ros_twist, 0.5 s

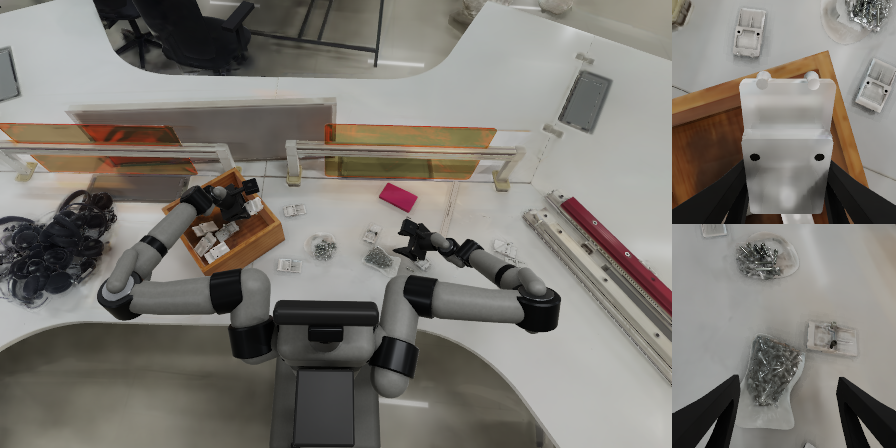R 360 -226 163, 28 70 -65, 95 -30 8, 61. L 433 275 214, 19 -39 -90, -92 -39 -2, 44. Camera -163 -9 1229, 48 -1 -88, 2 -100 2

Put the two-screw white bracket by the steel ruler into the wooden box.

right_twist: {linear: {x: 0.001, y: -0.133, z: -0.106}, angular: {x: -0.82, y: 0.59, z: -0.53}}
right_gripper: {position: 0.062}
left_twist: {linear: {x: 0.057, y: 0.207, z: -0.054}, angular: {x: 0.70, y: 0.46, z: 0.51}}
left_gripper: {position: 0.000}
